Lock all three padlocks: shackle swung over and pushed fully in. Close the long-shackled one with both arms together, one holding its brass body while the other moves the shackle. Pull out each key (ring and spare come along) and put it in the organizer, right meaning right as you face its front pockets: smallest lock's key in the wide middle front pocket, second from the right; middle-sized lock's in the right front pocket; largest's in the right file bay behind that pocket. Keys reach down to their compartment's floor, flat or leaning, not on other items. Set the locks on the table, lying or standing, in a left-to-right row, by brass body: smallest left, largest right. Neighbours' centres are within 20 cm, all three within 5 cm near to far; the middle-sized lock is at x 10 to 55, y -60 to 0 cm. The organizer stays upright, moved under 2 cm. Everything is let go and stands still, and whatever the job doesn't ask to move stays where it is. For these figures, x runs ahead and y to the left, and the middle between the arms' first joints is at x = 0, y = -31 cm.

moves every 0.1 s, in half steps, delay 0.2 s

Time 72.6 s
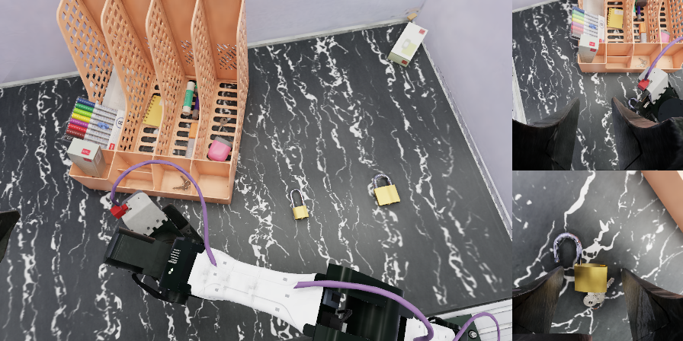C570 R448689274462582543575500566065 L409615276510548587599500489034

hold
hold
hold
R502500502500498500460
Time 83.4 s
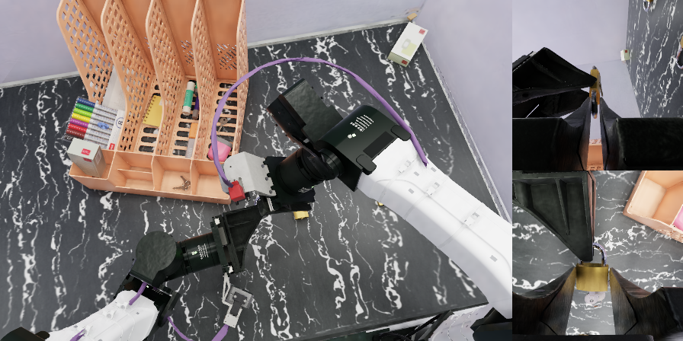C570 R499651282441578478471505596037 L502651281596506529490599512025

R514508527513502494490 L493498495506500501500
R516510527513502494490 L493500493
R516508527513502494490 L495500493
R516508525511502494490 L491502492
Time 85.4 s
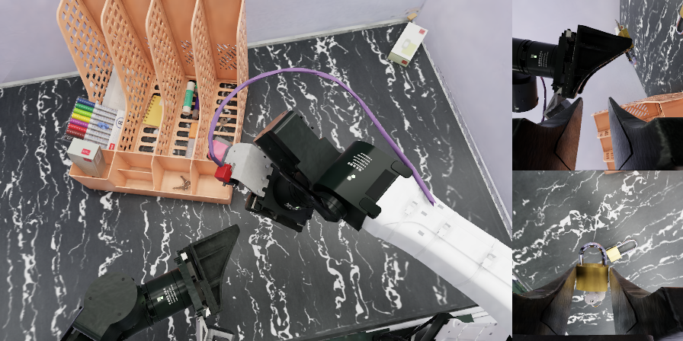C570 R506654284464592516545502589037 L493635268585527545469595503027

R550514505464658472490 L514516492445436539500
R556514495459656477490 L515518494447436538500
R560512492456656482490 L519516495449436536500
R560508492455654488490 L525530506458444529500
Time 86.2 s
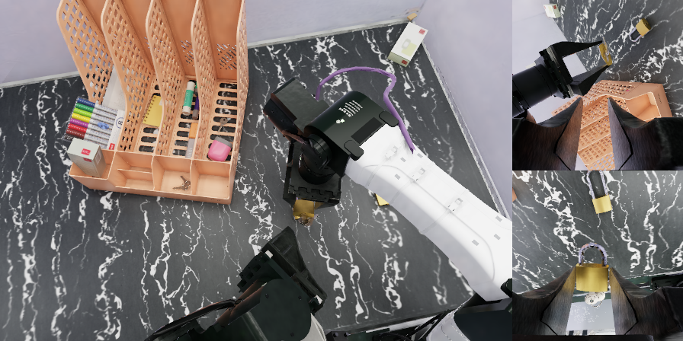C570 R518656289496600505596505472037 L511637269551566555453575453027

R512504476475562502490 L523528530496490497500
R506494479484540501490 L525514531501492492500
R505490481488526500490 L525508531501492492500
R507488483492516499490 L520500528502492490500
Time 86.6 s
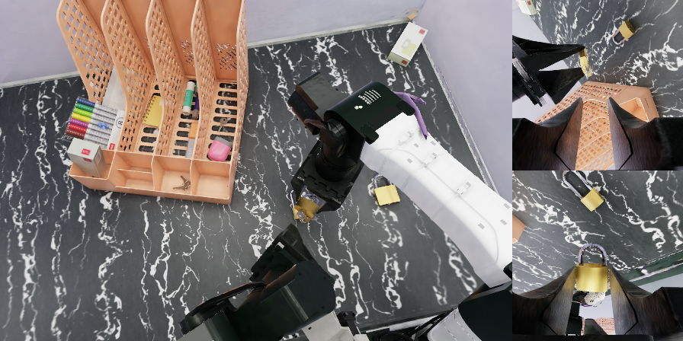C570 R520658288494600496581503442037 L513646271546571553450570449027

R509490483492512499490 L514496525501492492500
R511490484492510499490 L511490520501494492500
R511492484492508497490 L507486515501494492500
R511492486492508497490 L506486515501494492500
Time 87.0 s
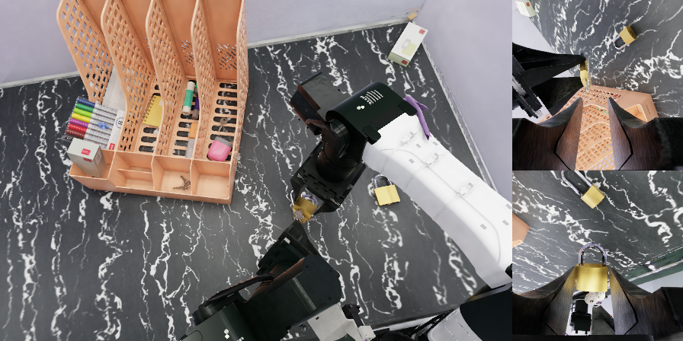C570 R519658288493600495579503439037 L515648273546571554451571449027

R508496487494504497490 L506486513501494492500
R504498490 L506488513501494494500
R501498496 L504488511499494494500
L505492507499496496500
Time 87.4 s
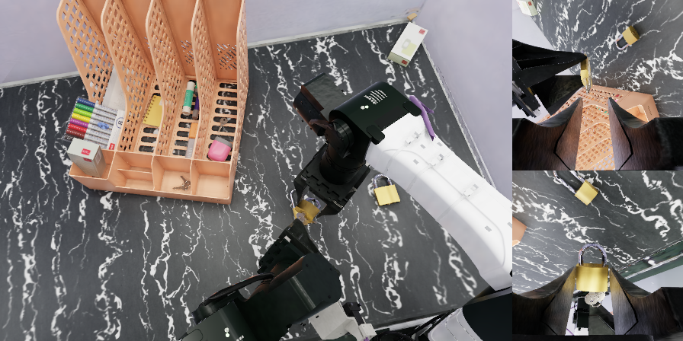C570 R521657286494600493577500436037 L515647274547569555453572449027

L499498504
hold
L498504500
hold
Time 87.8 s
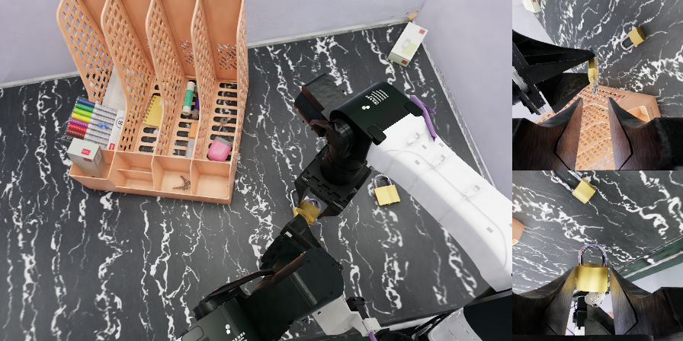C570 R521657286494600493577500436037 L516646275547568556455573448027

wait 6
L504506501
L505510505
L510514510
L514514515
L517510519
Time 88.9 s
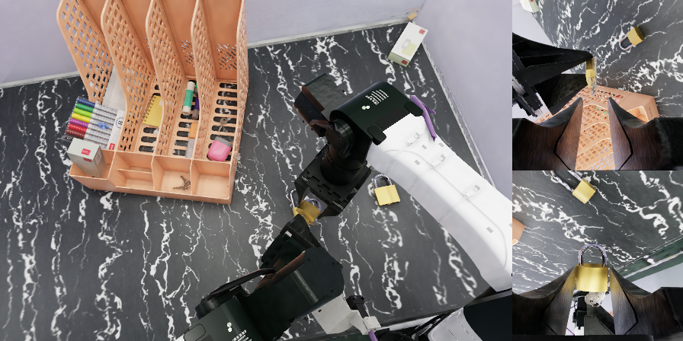C570 R521657286494600493577500436037 L516648276546570555454572447027

L521504520505502495500
L520498516505502495500
L518496511505502495500
L515492509505504495500
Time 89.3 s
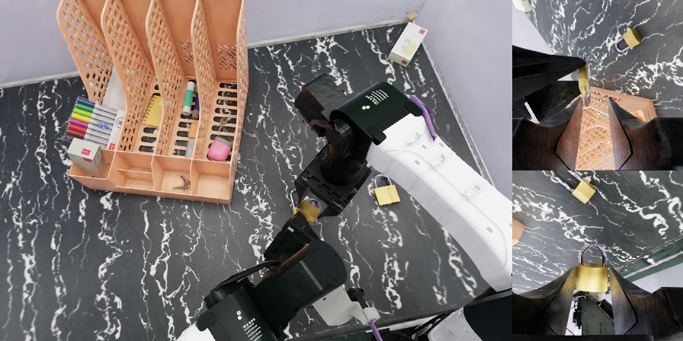C570 R521657286494600493577500436037 L517651278545570555455571446027

L513490506505504497500
L511488504505504497500
L510490502
L510490502
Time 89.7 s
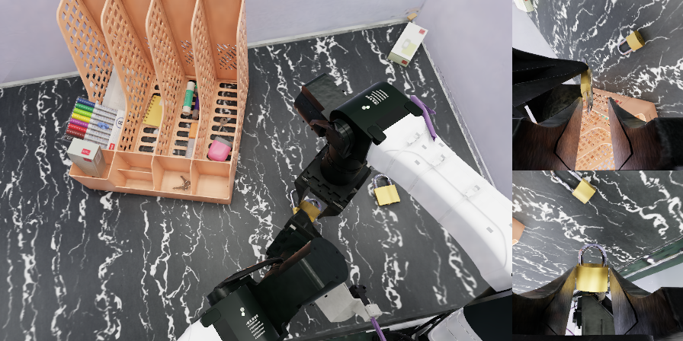C570 R521657286494600493577500436037 L518651279545570556455572447027

L510490502
L508492501
L508494501
L506496499
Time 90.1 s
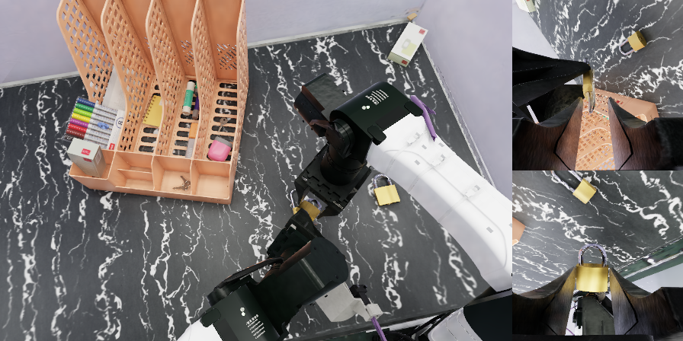C570 R521657286494600493577500436037 L518651279546569556455573448027

L504498499
hold
hold
hold
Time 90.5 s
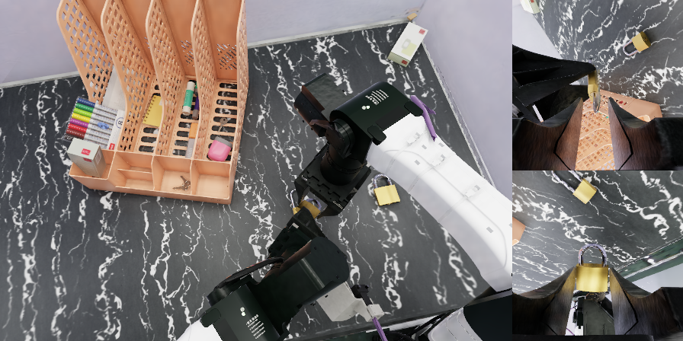C570 R521657286494600493577500436037 L519650279547568556455573449027

L500502498498500500473
L500502498498500500473
L500502498498500500483
L500500500498498498494
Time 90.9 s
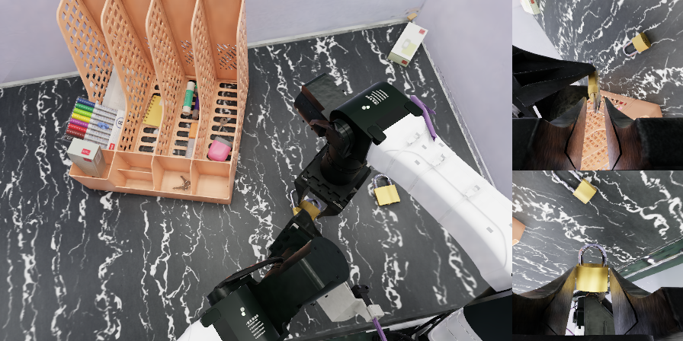C570 R521657286494600493577500436037 L519650279547568556454573449007

L500500500498498498494
L498500500498498498494
L494500497498498500494
L491500494
L486494485498498502494
L479486478
L456476462495498503494
L432468450493498503495
L393458437491500505495
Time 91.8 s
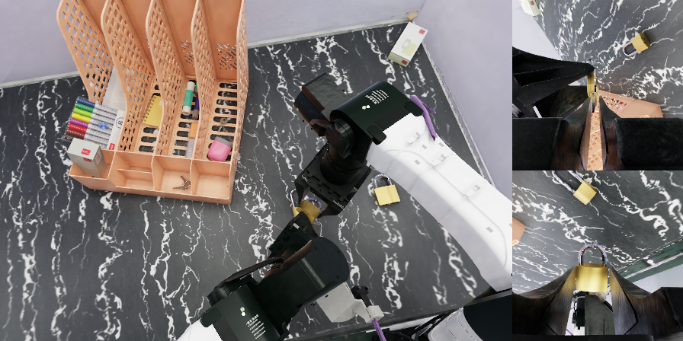C570 R521657286493600493577501436037 L518650279547569555454573449006

R504502501 L368458433491500507495
R512506510505500495490 L353480473482490511495
R521510522510498492490 L342504522475476518495
R531516534518486487490 L356542571461464524495
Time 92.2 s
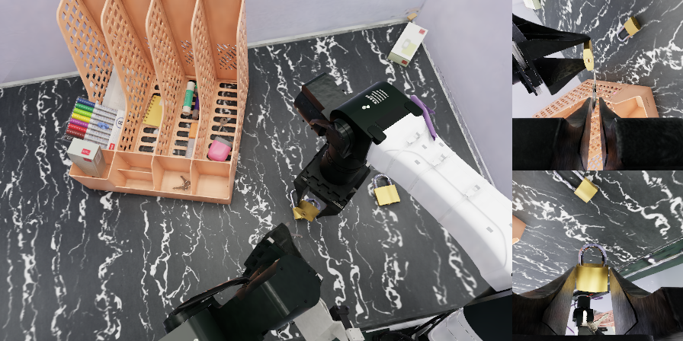C570 R520656286493599493577501436037 L505639271549568555457573447006

R539522547527474482490 L375562590453458528495
R540524562542458479490 L410560610454458519495
R539526570553446477490 L424556621458456511495
R538524572567430479490 L430568614469462505495
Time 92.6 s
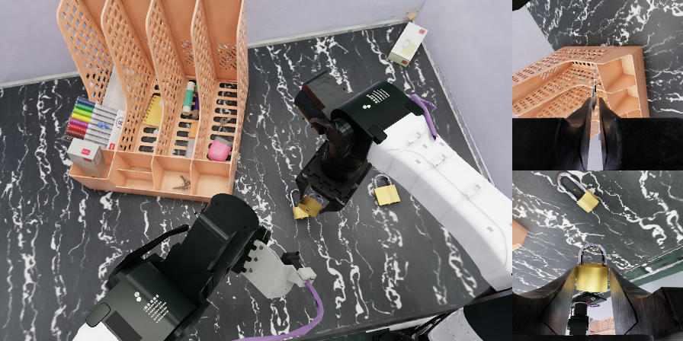C570 R523658290498600501581502442037 L485643290530580553467560427006

R536512575578418483490 L433580604478470500495
R534504571587410491490 L444606555481482503495
R529498570592404494490 L461614526485492504495
R542522562583410492490 L483600503491500503495
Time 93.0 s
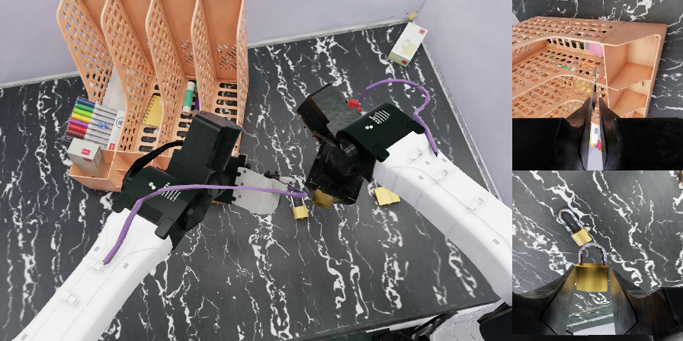C570 R530664295501597525596506472037 L474655309519586547481550415006

R555542556573418488490 L492592490494502501495
R548562553555444487490 L495578491
R535572547538464490490 L494590489493502503495
R505556541527478497490 L490596478487502506495
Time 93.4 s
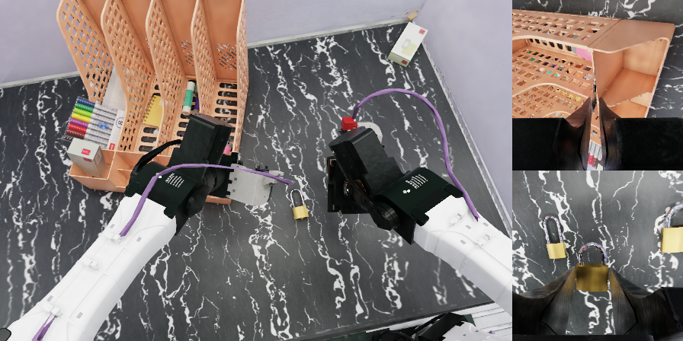C570 R540674295490588547599504512037 L473665312519585548483551416006

R494544537522486502490 L487614471483502507495
R492532533520492503490 L486618463479500506494
R495526530518496503490 L483620457474500508494
R498522526514498502490 L482616452470498507494
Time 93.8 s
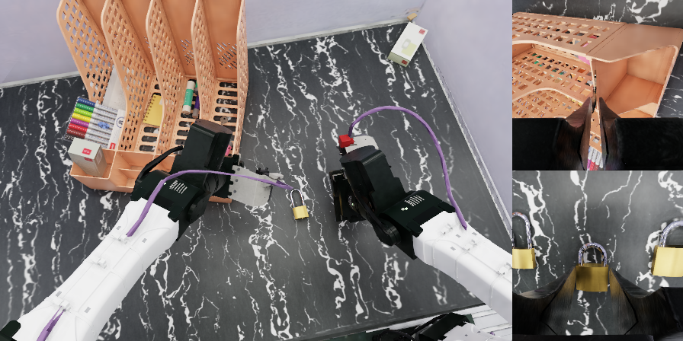C570 R541684296488586550598501521037 L473667314520582553482556419006

R500522522512498500490 L481614448466498508494
R501516518510498500490 L479614446464498510494
R501510516510498500490 L479614444464498510494
R501504518510498500490 L479612444464498510494
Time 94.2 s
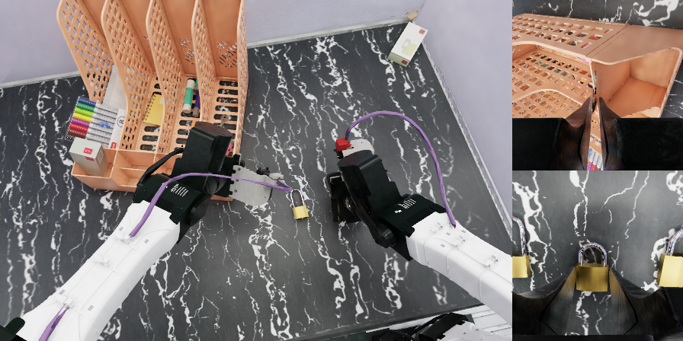C570 R541688296488585551598501521037 L474667315521581555483558421006

R501500518510498500490 L479614444464498510494
R503502517510498500490 L479614444464498510494
R503500517510500500490 L479614444464500510494
R502500514510500500490 L479612444464498510495
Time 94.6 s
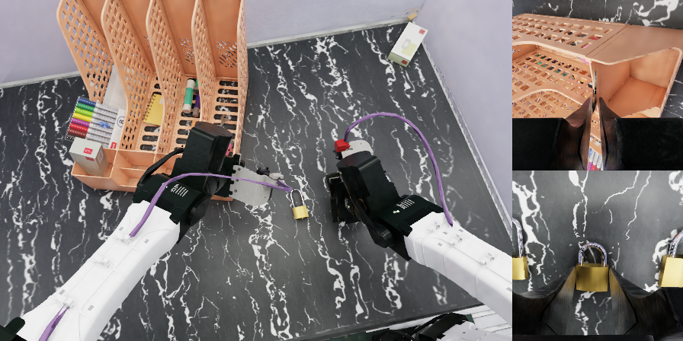C570 R541688297488585551598501522037 L474667315521581555483558421006

R502498514508500501490 L479614444464498510494
R502496513506500501490 L479614444464498510495
R503498507 L479612444464498510495
L479612444464500510495
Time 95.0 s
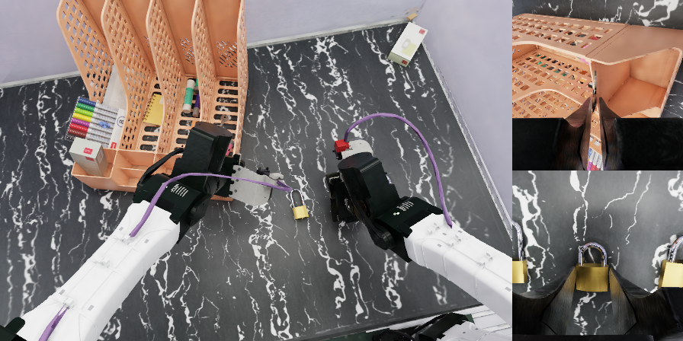C570 R541688298487583554597501522037 L474667315521581555483558421006

L479612444464498510495
L479614444464498510494
L479614444464498510495
L479612444464498510495
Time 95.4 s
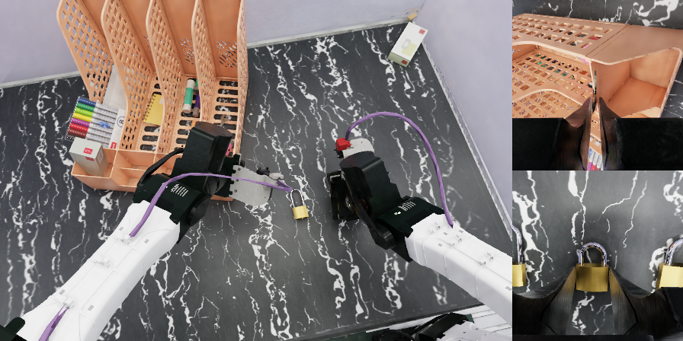C570 R541688299487583554597501522037 L474667315521581555483558421006

R500500500 L500500500500500500495
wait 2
L500504498
L500504498
L498504498
L498504498
L500504498
L498504498
L498504498
L498504498
L500504498
L500504498
L500504498
L498504498
L498504498
L499500496
L497496493
L496488489
L494480485
L492474478
L490466474
L489466470487498504495
L488464465477496506495
L486466461470496507495
L488476463468496509495
L488502465472498509495
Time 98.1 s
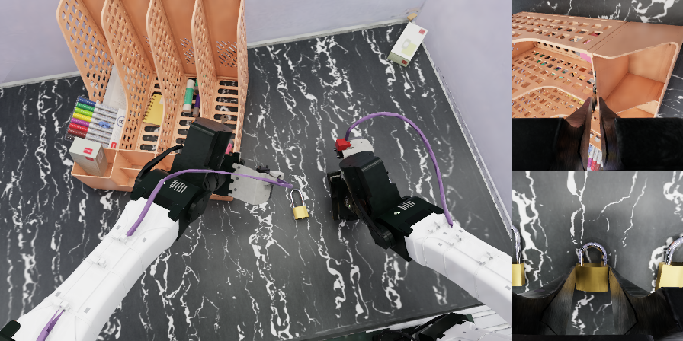C570 R541688299487583554597501522037 L474662314520583552483555418006

L485514467476498508495
L487512469485500507495
L490498478491500505495
L491498480491500503495
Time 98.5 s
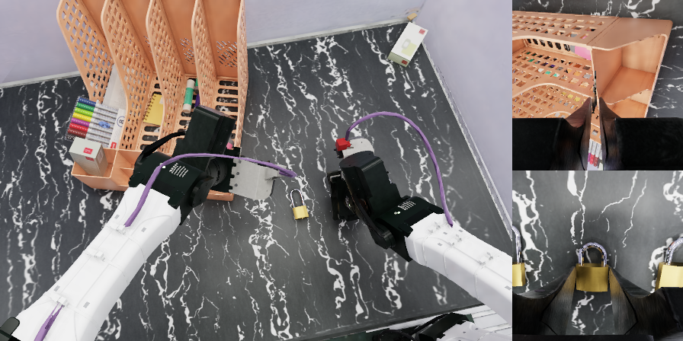C570 R541688299487583554597501522037 L473663312517588544483547413006

L491498480491500503495
L493498483493500503495
L497492493
L500488502
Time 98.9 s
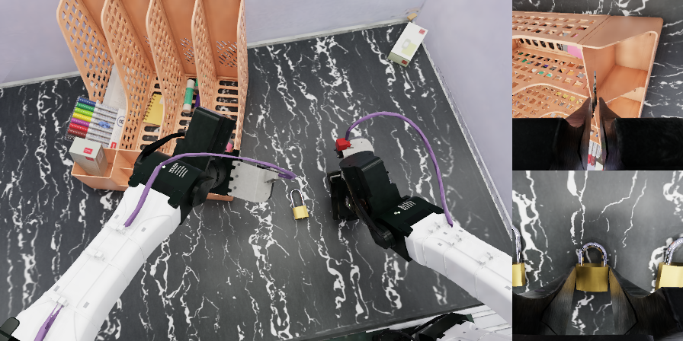C570 R541688299487583554598501522037 L472664310516590540482543411006

L501486506
L503486507
L503486507
L503486507
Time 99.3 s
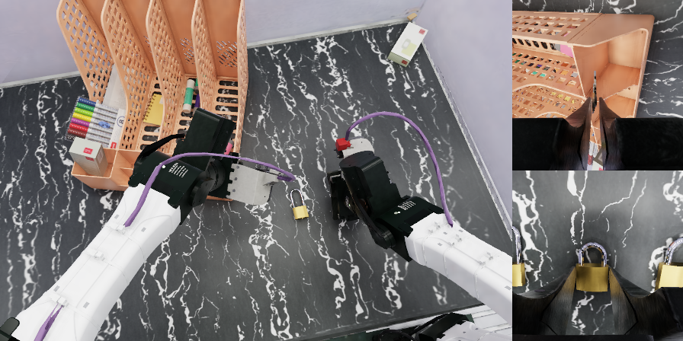C570 R541688299487583554598501522037 L472664309515591539482542411006

L503486507
L501488506
L501490504
L501490504
L500492502
L500494500
hold
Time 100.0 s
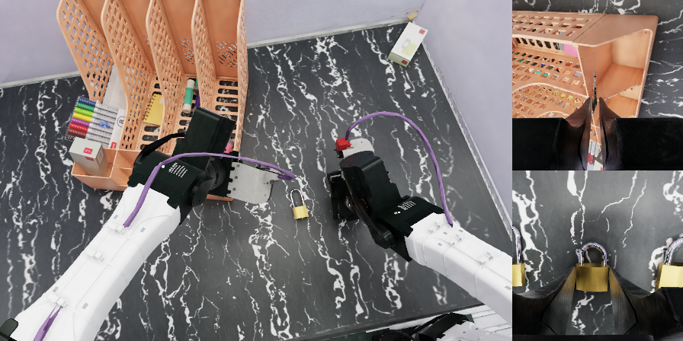C570 R541688299487583554598501522037 L472663310516590541482543412006

hold
L498506498
L498506498
L498506498
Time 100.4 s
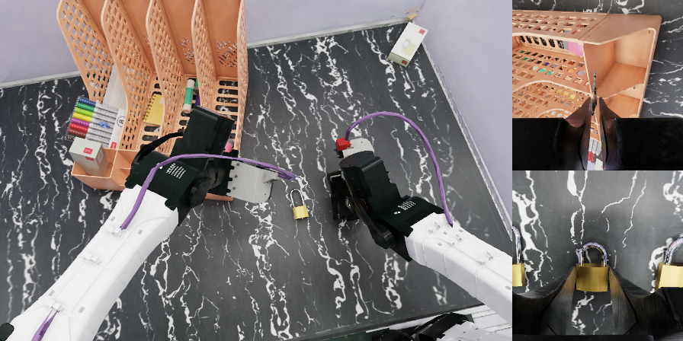C570 R541688299487583554598501522037 L472662310517589542483545412006

L498506498
L498506498
L498506498
L498506498
L501512504500500500495
L505520509504500499495
L505536509
L503554505
L502562502
L502568502
L502570502
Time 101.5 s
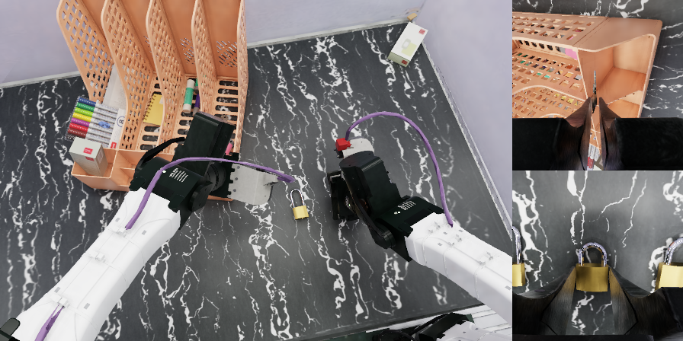C570 R541688299487583554598501522037 L472667310517589543483546413006

L502572502498500502495
L502570502
L500570500
L499570496493500503495
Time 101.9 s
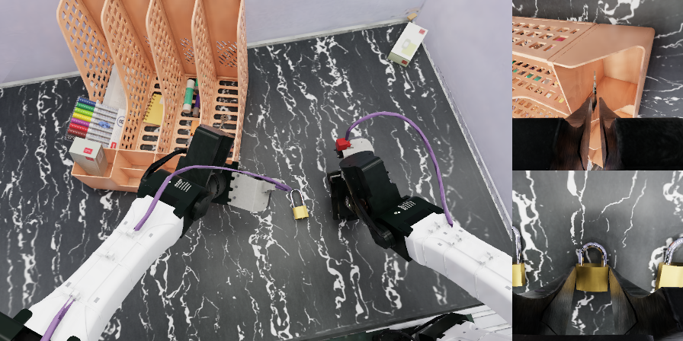C570 R541688299487583554598501522037 L472673310518588544483547413006

L497564493491500505494
L498548498493500505494
L499540496493500503495
L497538495493500503495
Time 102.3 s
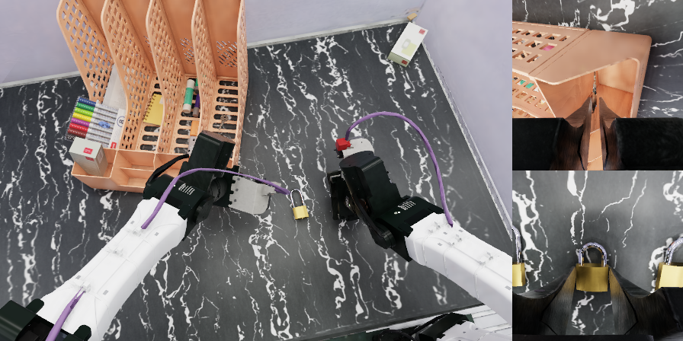C570 R541688299487583554598501522037 L472678310518588544483547413006

L495538493493498505495
L497538493491500505495
L497538493491500505495
L495534493493498505494
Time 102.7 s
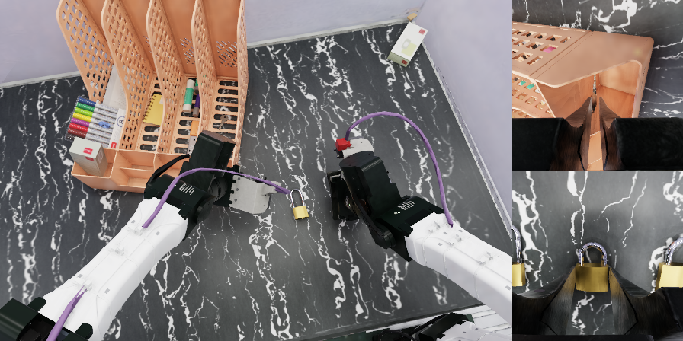C570 R541688299487583554597501522037 L472678310518588544483547413006

L497522495
L498508498
hold
hold
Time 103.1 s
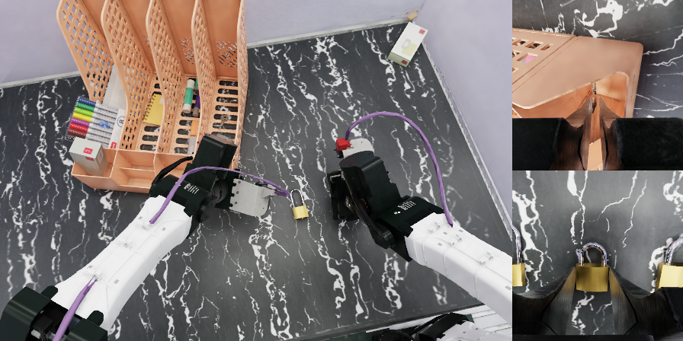C570 R541688299487583554597501522037 L471683309516590541483543412006

hold
hold
R500500500502500500536 L500498500500500498514
R500500500502500500536 L500498500500500498512
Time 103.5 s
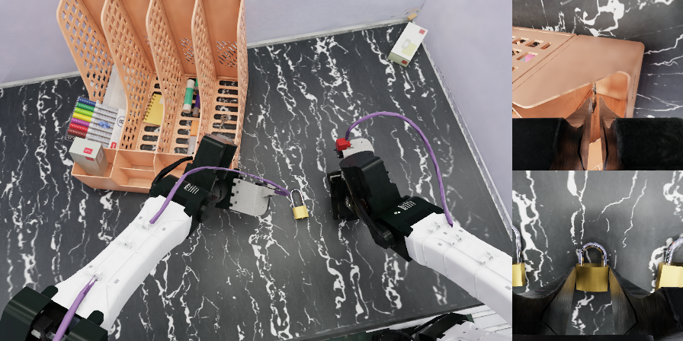C570 R541688299487583554597501522037 L471683309515590541483544412006

R500500500500500500534 L500498500500502498511
R503502496 L500500498
R503504492
R503504494
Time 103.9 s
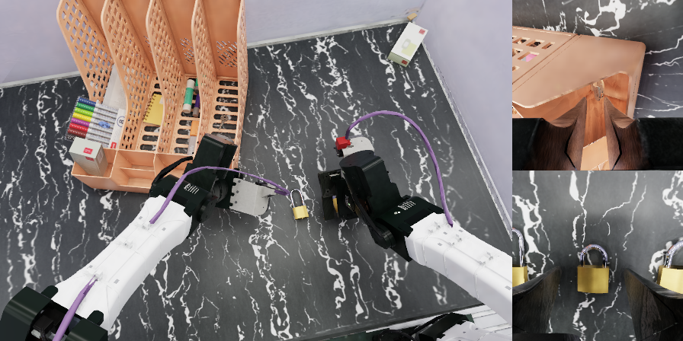C570 R541688300486582555597501522072 L471683310515590542483544412017

R503504494 L502496500
R509500483493500495500 L501490494496502501500
R515496472487500492500 L498486486493502503500
R518470469485500491500 L494464477491502503500
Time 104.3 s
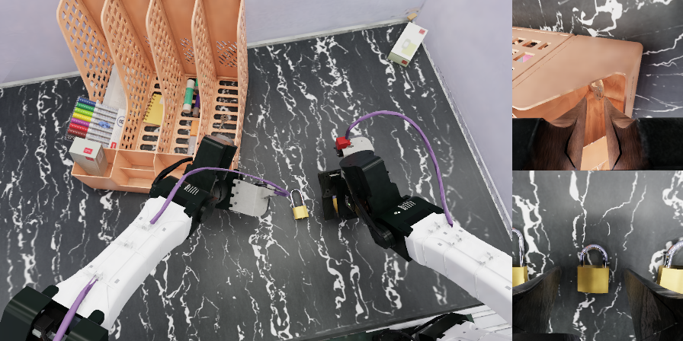C570 R541688299486582555597501522072 L471684309515590541483544412017

R515442470487500494500 L490442474491502503500
R514402480494500497495 L493396485500500500500
R517380483500500502495 L497356491507500497500
R526388478500500500493 L500340500516474480500
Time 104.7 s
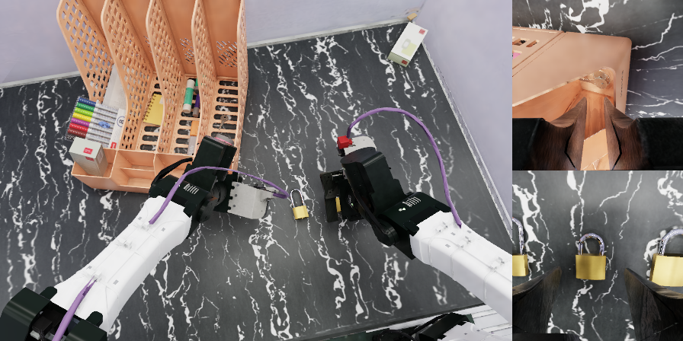C570 R542680298488584552598500522071 L470682306513592537482539409017

R535406474498500500500 L496344497518448465500
R534444469494498497500 L490378486515420448500
R529470471492498497500 L489404482509404437500
R519492475492498497500 L489418482508396428500
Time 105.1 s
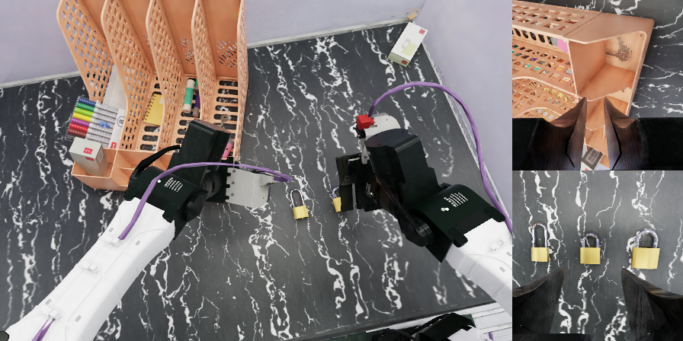C570 R545662298486581558598502521064 L470662307518586547502547412017

R509498481494498497500 L488422486509390422500
R504498489 L482424487510390417505
R501498492 L480424488511390415506
R501496494 L478430488508400418505
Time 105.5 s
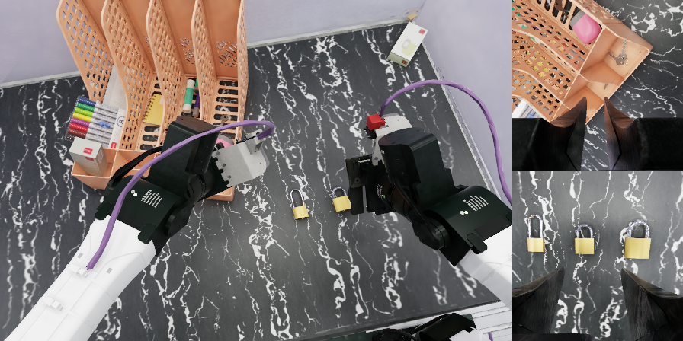C570 R547661296487582555598501521064 L470653303520579558555539426018

R501496494 L480436486507408422500
R501496496 L484438487507426434500
R500496498 L484438487507438446500
L487438496508458463500
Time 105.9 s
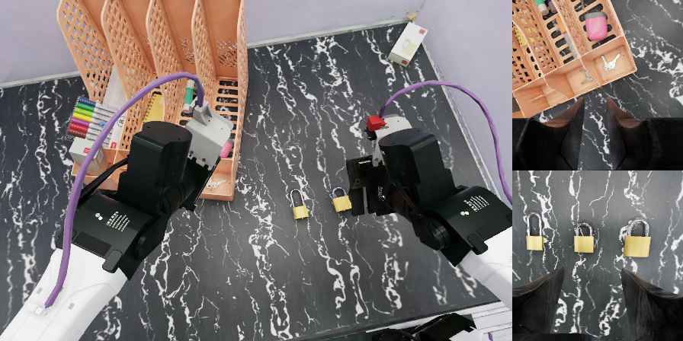C570 R547661295487583555598501522064 L467646299520572567590514458023

L486442502510472477500
L485456506508482487500
L485466506507488495500
L487468506507490497500
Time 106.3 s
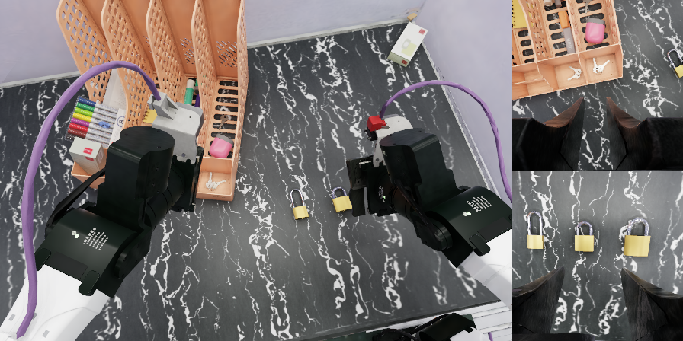C570 R547660295487583555598501522064 L466641298520568570596501472023

L485468506509492497500
L487466506508492499500
L486466508508492499500
L487468506508494499500
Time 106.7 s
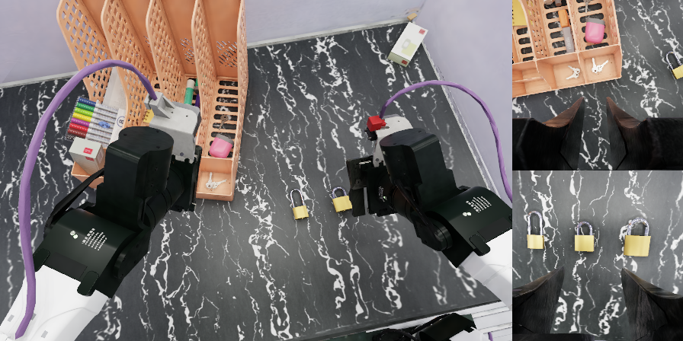C570 R547660295487583555598501522064 L466641298520568571596500473023

L491472507506496499500
L493482503
L500494502
L500504500
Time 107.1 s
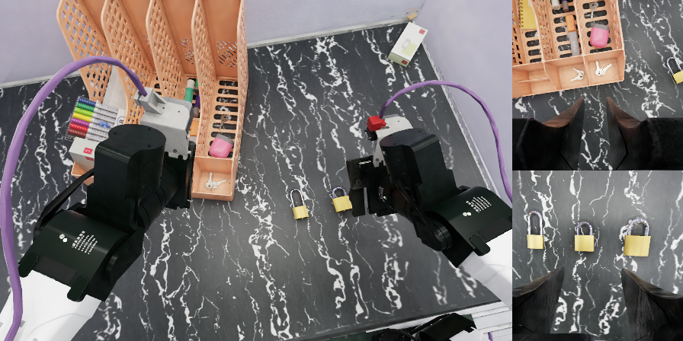C570 R547660295487583555598501522064 L464637299518565574597500476023

L500508498
L502508498
L502506500
L502506500
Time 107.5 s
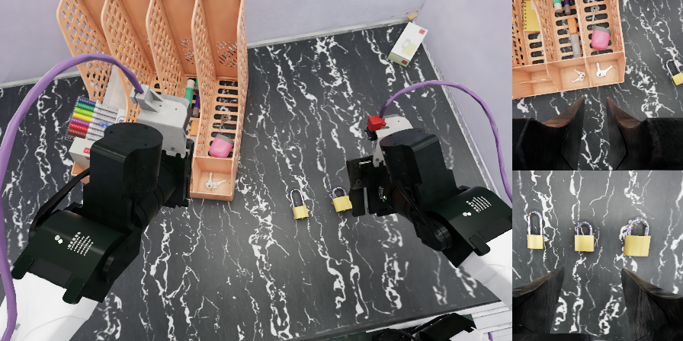C570 R547660295487583555598501522064 L464637299518565574597500476023

L502506500
L502506500
L502506500
L502506500
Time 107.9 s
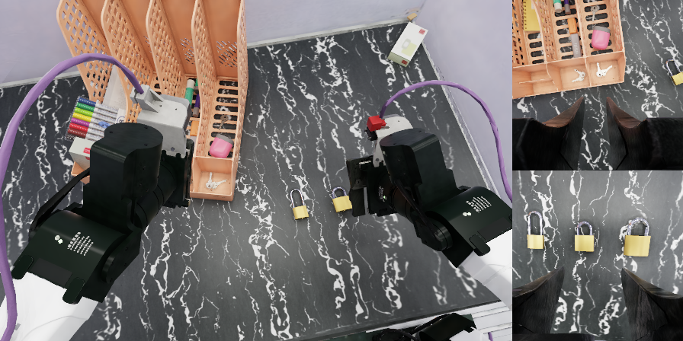C570 R547660295487583555598501522064 L464637299518565574597500476023

L502506500
L502506500
L500506500
L500506500
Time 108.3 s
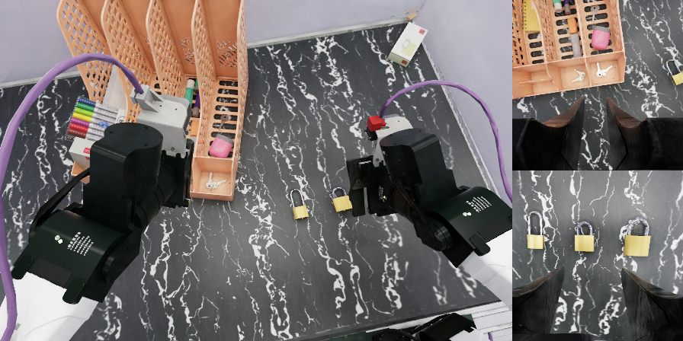C570 R547660295487583555598501522064 L464637299518565574597500476023

L500506500
L500506500
L500504500
L500504500
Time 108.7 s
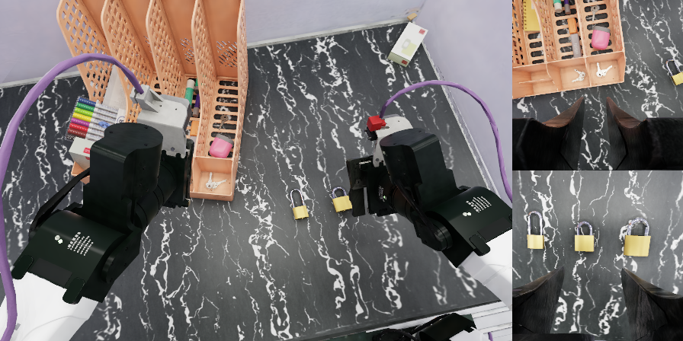C570 R547660295487583555598501522064 L464637299518565574597500476023

L500504500
L500504500
done
